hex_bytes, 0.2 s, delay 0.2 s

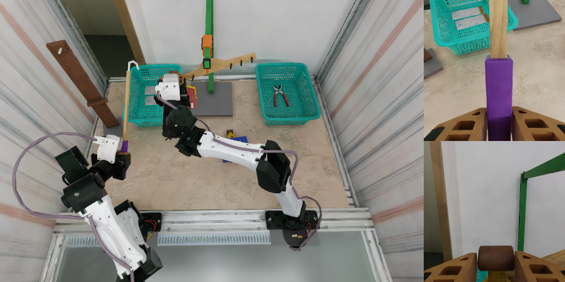R -126 532 532, -2 -22 98, 100 -1 2, 27. L -299 681 335, 20 59 78, 97 0 -25, 16. Camera 950, -1 87 49, 100 1 0

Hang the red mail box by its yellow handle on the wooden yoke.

80E7E980180B806801DDC800800800800800800FFF
